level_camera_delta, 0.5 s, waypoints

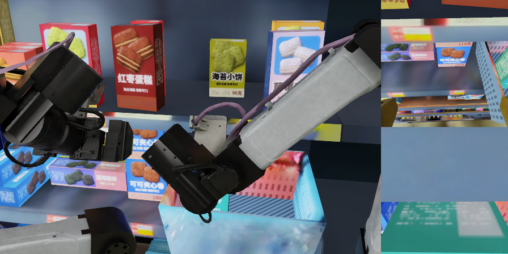R 39 322 619, 16 20 97, 99 -1 -16, 69. L -164 251 548, 19 53 83, 98 -4 -20, 94. Camera 479, 0 38 93, 100 1 0

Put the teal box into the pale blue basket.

R501515501500501500493 L519468513503498497500
